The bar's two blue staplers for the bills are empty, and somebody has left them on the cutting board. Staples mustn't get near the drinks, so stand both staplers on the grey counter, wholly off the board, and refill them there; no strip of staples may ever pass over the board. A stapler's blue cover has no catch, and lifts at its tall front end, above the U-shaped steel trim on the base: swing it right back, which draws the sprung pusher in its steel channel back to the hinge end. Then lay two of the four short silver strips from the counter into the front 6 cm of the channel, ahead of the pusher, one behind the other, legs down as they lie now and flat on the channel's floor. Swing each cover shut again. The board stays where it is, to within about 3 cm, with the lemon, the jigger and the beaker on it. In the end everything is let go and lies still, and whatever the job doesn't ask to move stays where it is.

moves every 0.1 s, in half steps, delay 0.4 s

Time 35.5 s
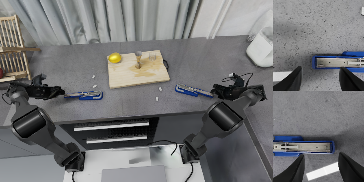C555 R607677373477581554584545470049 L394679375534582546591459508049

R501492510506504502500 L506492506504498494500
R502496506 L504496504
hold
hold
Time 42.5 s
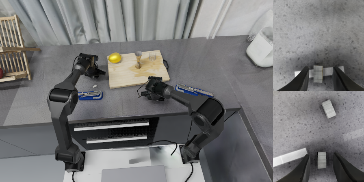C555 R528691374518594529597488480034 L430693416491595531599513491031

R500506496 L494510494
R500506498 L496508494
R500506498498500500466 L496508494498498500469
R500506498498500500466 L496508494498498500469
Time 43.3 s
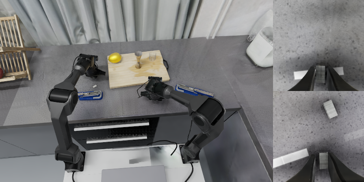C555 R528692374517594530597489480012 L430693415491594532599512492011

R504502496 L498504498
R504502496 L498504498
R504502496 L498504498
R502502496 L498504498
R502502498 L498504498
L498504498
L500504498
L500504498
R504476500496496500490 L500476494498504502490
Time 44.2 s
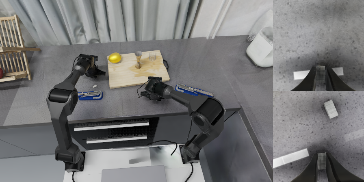C555 R528692374517594530597489479012 L430693415491594532599512493011

R508448503496492500490 L501450490496508502490
R521444509494476500490 L505444478496524504490
R529444522494464502490 L518440477502538502490
R534450528494454504490 L524442475506546502490
R534452530494452504490 L528446470506550502490
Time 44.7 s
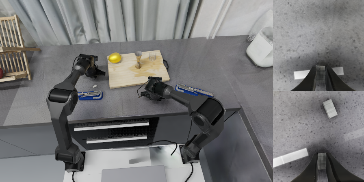C555 R529691373519594527597486481011 L429693413489595528599514491011

R534456532496450504490 L526452466504550502490
R532456534498450506490 L526456466504550502490
R532458534500448506490 L526458468506550500490
R530456534502448506490 L526462468506550500490
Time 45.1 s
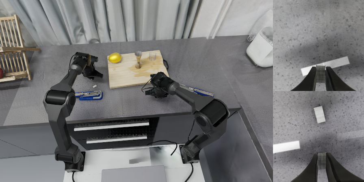C555 R536687375516596522599483504011 L429688408493596526594515469011

R530458534504448506490 L528464468506550500490
R530458534505450508490 L528464468506550500490
R530458536507450509490 L528466466506550500490
R530458536509448509490 L528468466506550498490
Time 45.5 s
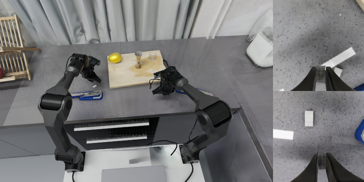C555 R544685378511598518593484532011 L431684401498597524581515444011

R528458538512448507490 L528470466506550498490
R528458538514448507490 L528470468506550498490
R528460538516450507490 L528472468508550499490
R528462538516450507490 L530476466508550497490
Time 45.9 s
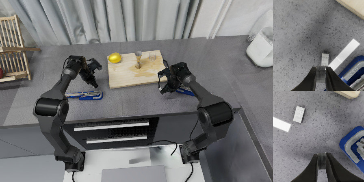C555 R551683382504599516581487557011 L433682395503597523562516423011

R527464540518450507490 L530478466508550497490
R525466540518452507490 L530480470508548497490
R512470535516466507490 L527484480506534494490
R508472533516470507490 L527488484504528494490
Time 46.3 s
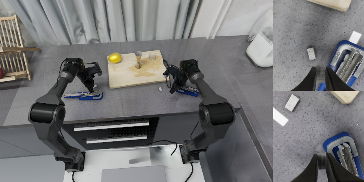C555 R558681385499599517562488577011 L434679388508597522538518409011

R506474530514474507490 L525490486502524494490
R508474531514476507490 L525490486502524494490
R506474530513478509490 L525490486502522494490
R498472526513486509490 L524490494503514492490
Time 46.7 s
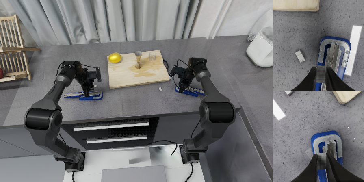C555 R564680388494598518543487589011 L436678384512597521517519403011

R490478523513494509490 L522496497503508492490
R487482521514498507490 L522502501503504492490
R489488521512500507490 L522506503503502492490
R489488521511500509490 L521504509505500492490
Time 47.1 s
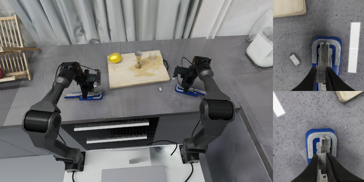C555 R567681389491598517531487594011 L437678381514597520505519402011

R489486519511500509490 L523498512505500490490
R489482519514502507490 L523494512505500490490
R487480519514502507490 L523492510505500492490
R487478521514502507490 L521492509505500492490
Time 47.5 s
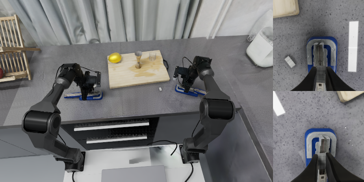C555 R567682389491598516530487595011 L436681380514597518503518402011

R487476519513502509490 L521492509505500492490
R489478517512502507490 L520492507503500492490
R493480514510502505490 L516494507
R497482510508500503490 L510494505
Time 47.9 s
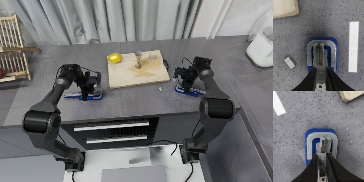C555 R567682390490598516530487595011 L437681380515597519503519402011

R500488506 L506496504
R502492504 L502498504
hold
hold
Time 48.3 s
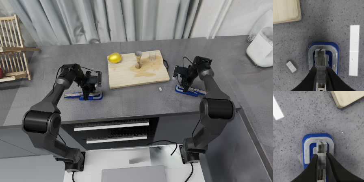C555 R565681391487597520531484594011 L439680381518596520504519402011

hold
hold
hold
hold
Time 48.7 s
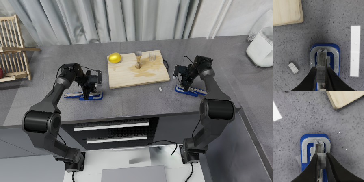C555 R566680392487597522531483594011 L439680381518596520504520402011

R498504498500502500490 L504504500
R498504498 L508506503
R498508498 L508510503
R498514496498504500490 L506512502
R496520496 L504514502
R496522494 L502518498
R496522494 L500520496
R496524494 L500522494
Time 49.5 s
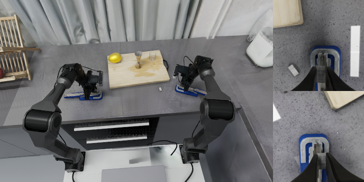C555 R566680392487597523531482593011 L440681382518596520503520402011

R496520494 L500520496
R494516494 L500520496
R495514492 L500516494
R493512489 L501512492
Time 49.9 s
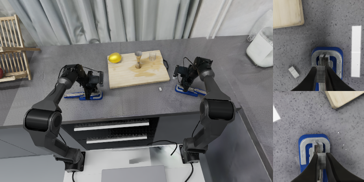C555 R566681392488596523532482593011 L441682382518596521503520402011

R493512488 L501512490
R493510486 L501512486
R493508488 L499512484
R495508492 L499510482
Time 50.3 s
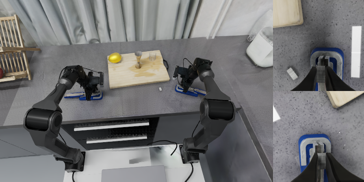C555 R566682392488597523533482593011 L441684382518596521504521402011

R494508494 L499512482
R494510494 L499512484
R494510494 L501510484
R496508494 L501510484
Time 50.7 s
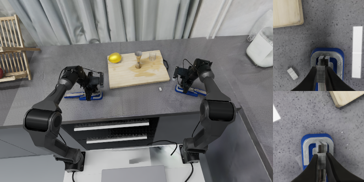C555 R566682391488597523532482593011 L441684382518596522504522402011

R498508494 L499512484
R498508496 L499510488
R498506496 L499508492
R498506496 L498506494
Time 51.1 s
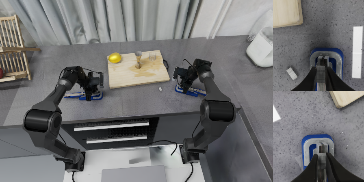C555 R565682391488596523533482593011 L441684382519596522504522402011

R498506496 L498506494
R498506496 L498506494
R500506496 L498504494
R500506496 L500504496
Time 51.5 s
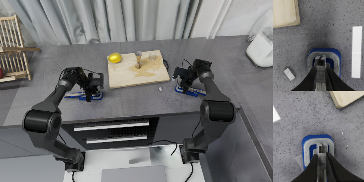C555 R565683391488596523533482593011 L441684381518596522504521402011

R500504496
R500504496
R500504496
R500504496
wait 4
R502490500
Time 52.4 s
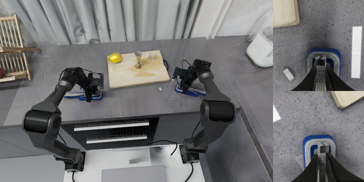C555 R565683390488597523533482593011 L441685381518596522504521402011

R502482502
R500474502
R500466506
R503466512
R508462525508500499490
R508472525510500497490
R507484520508500497490
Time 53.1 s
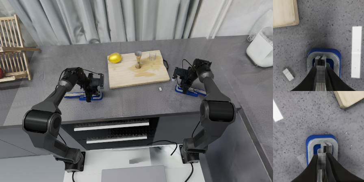C555 R564682388487597518532487594011 L441685381518596521504521402011

R507486518510500499490
R505484518510500499490
R505482518510500499490
R505482518510500499490
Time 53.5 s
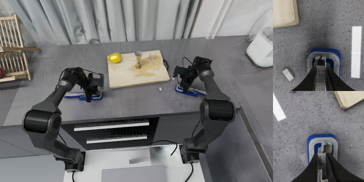C555 R565681389487598518532487594011 L441685381518596521504521402011

R505482518510500499490
R505480518510500499490
R505482516510500499490
R503484512508500499490
R503488508
R502492504
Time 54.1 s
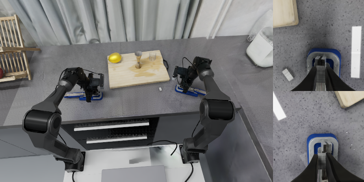C555 R565681390487598518532487594011 L441685381518596521504521402011

R502494502
R502496500
hold
hold
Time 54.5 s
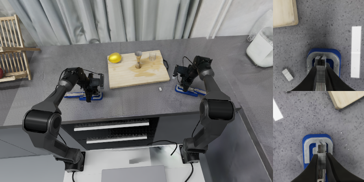C555 R565680391488597521532484593011 L441685381518596521504521402011

hold
hold
hold
R500504502 L500496502502498500514
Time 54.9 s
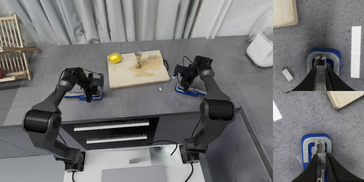C555 R565679391488597521532483593011 L441685381518596521504521402011

R502508506 L498494502502498500509
R500512504 L500488502502498500505
R500516502 L500480504
R500520500 L500454504
R500526498 L501430508506498498500
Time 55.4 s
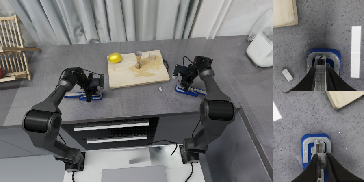C555 R565679392488597522532483593011 L441685380518596520504519402020

R498528496 L496422524512484497500
R498530496 L492426538516468493500
R498526494 L487444549515456491500
R496524494 L483460553511452489500
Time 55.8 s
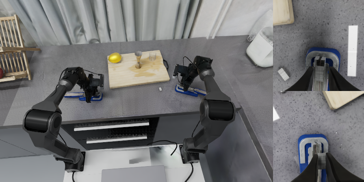C555 R566680393488596524532481593011 L441683379517597517504516401019

R497520492 L483478553505450490506
R495518490 L480490555501450490506
R493516488 L480498557501450492506
R493514486 L482500555503454492500
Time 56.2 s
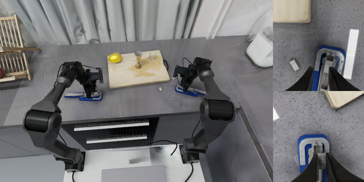C555 R566681392488596524532481593011 L440677383516596521523517404019

R493510488 L485492543506466494500
R493508491 L488490537510474495500
R492508493 L490488535514480495500
R494508494 L492488536514482497500
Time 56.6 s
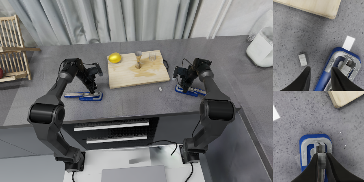C555 R566683392488597523532482593011 L437682389514597518548510413027

R494508494 L492488532514486497500
R494506496 L492488530512486497500
R494504496 L490488527514488497500
R496504496 L490488527514488497500
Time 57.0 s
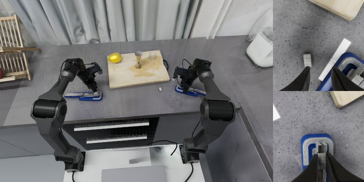C555 R566683391488597523532482593011 L436685392513597518558507419028

R498504496 L492486528514488497500
R498504498 L494482524514490499500
R498504498 L495476522514492499500
R498504498 L495472520514496499500
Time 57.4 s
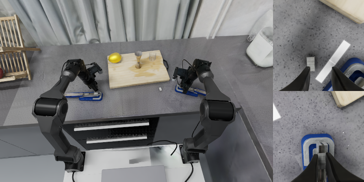C555 R565683391488597523532482593011 L435688393513597519563507422028

L497470520514498499500
L497470518514498499500
L497470518514498499500
L497472516512498499500
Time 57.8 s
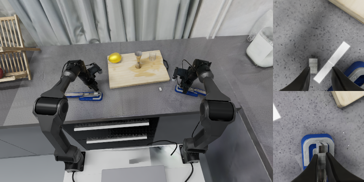C555 R565683391488597523532482593011 L435690394512597519566506425028

L497474514510498499500
L497480510508498501500
L500488506
L500494504
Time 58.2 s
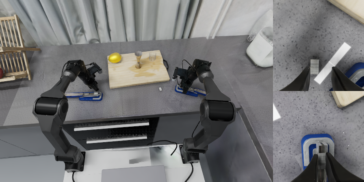C555 R565683391488597523532482593011 L435689395512597521566508425028

hold
hold
hold
hold
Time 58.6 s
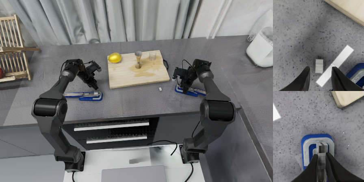C555 R565683391488597523532482593011 L434686396512596524567510426028

R500498498500500500514 L500512500500502500500
R500496498500500500509 L500524500500504500500
R500492498500500500505 L500532500
R504484502 L498540498
R506460506 L498544498
R505438508 L498546498
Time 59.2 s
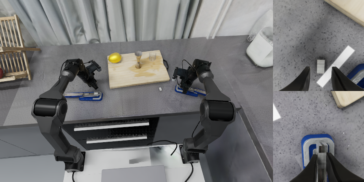C555 R565684390488597522532483593020 L434686397512596526567512426028

R489438511508516501500 L498536496
R477448513510530501500 L500526496
R467464510508542501500 L500518494
R467472512506546500500 L500516494
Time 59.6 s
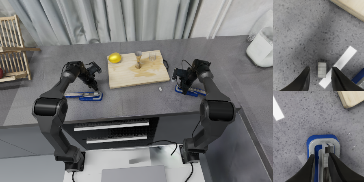C555 R564682389487597519531486594020 L434691398511596526565513426028

R467480514506548498500 L500516494
R467482516506548498500 L500516494
R467486518510548501505 L500514494
R467488520512548501505 L498510496
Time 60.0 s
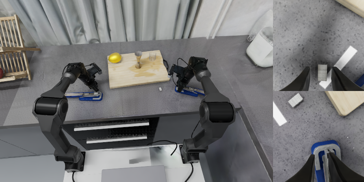C555 R557679388489597519549488586020 L434692398511596527565513425028

R467492522514548501500 L498508496496500500472
R467498522514548501500 L498508496496500500472
R467500520514548501500 L498506496498500500487
R468502522516548501500 L498506496498500500490
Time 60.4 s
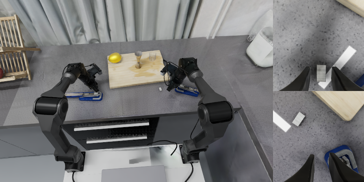C555 R549679388494598520570490570024 L434693397512596526566512425028

R470500522516544501500 L500506496498500500490
R476498525518538501500 L500506496498500500490
R480496525518530501505 L498506498
R492490526516518499500 L498506498
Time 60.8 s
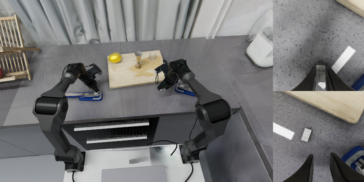C555 R542682387499597523587490548024 L434693397513596526565511425011

R496488526516514499500 L498506496
R498488526516512499500 L500506496
R496490526516514499500 L500506496
R494490526516514499500 L498506498
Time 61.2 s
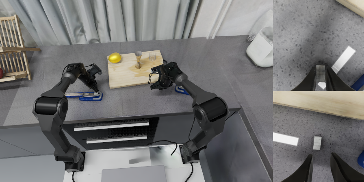C555 R536684387502597525595490531028 L434693397513596526565511425011

R494490526516512499500 L498506498
R496488526516512499500 L498506496
R500486526514506497500 L498506496
R504482526514502497500 L498506496
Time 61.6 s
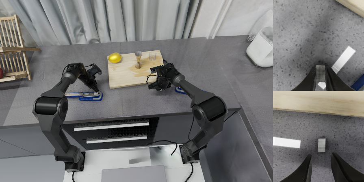C555 R534686387503597526597491522028 L434693397513596526565511425011

R508480527514498497500 L498506496
R508478527514496497500 L498506496
R508478527514496497500 L498506496
R508478527514496497500 L500506496
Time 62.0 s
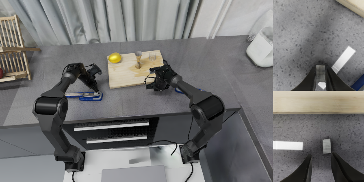C555 R533687387505596526598491515028 L434693397513596526565511425011

R507480522512496497500 L500506496
R505482516508498499500 L498506496
R501484510 L498506496
R499488508 L498506496
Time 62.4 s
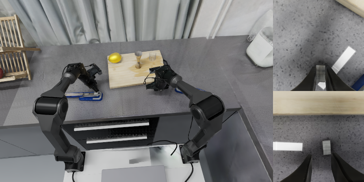C555 R533687388505596529598490516028 L434693397513596526565511425011

R502492504 L498506496
R502496502 L498504496
L498504496
L498506496
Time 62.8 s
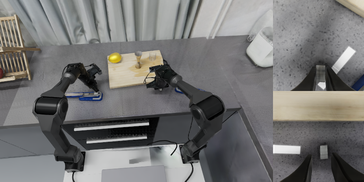C555 R533685389506595531598489517028 L434693397513596526566511425011

L500504496
L500504496
R504510502500496500500 L499476492498504502490
R510520505500492500500 L499446490498508504490
R508530505500492500500 L497432478500522506490
R506538498 L498420472505536510490
R502540496 L498424470509546511490
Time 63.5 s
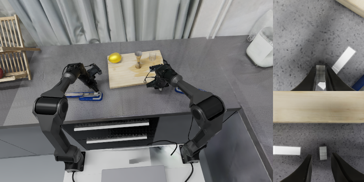C555 R533685390505595532598489517028 L434693397513596526566511425011

R502542496 L496434466509550513490
R500534496 L496444464511550513490
R500526496 L496450464513550511490
R500520496 L497462460513548511490
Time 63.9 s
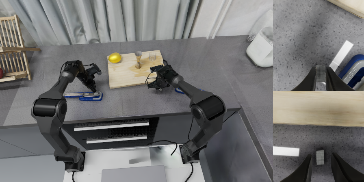C555 R535688391504594534597489520028 L434686392513597520552510415011

R500518494 L497470460511548511490
R500518494 L500476472508532507490
R500516496 L499484478504528506490
R500510498 L501492480502524504490
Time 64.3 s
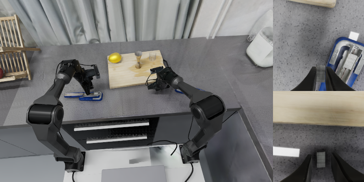C555 R535690391503594534597489521028 L433681386514597521526517405011

R500504498 L501496478500524504490
R500504498 L501494480500522504490
R500504498 L503496488500514502490
R500504498 L503500492500508500490
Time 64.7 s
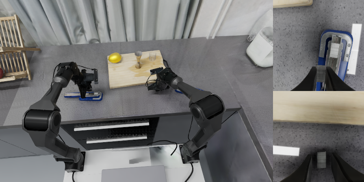C555 R535692391504594533597489521028 L433680382514597520508519402011

R500504498 L502502496
R500504498 L504500500
R500504498498500500472 L504494502
R500504498498500500472 L504490504
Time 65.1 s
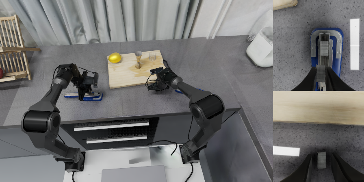C555 R535692391504594533597489520028 L432682380514597518498518402011

R502502498498500500486 L506488504
R502502498500500500489 L506488504
R502502498500500500489 L506488504
R502502498498500500489 L506488504
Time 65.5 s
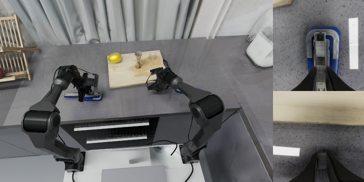C555 R535692391504594533597489521011 L432683379513598517498518402011

L504488504
L504490502
L502494500
hold
hold
